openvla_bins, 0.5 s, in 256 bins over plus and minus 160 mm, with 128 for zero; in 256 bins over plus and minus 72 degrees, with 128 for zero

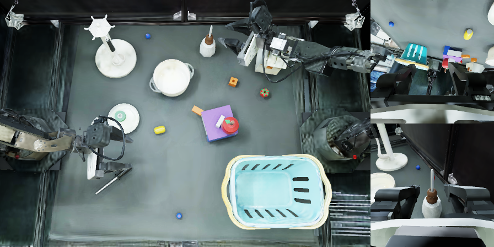R 116 -265 778, -81 -38 44, 49 -85 17, 36. L -154 78 706, 83 18 53, -7 -90 42, 61. Camera 850, 0 -21 -98

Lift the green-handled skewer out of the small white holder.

126 127 129 128 128 128 153 128 128 128 128 128 128 255
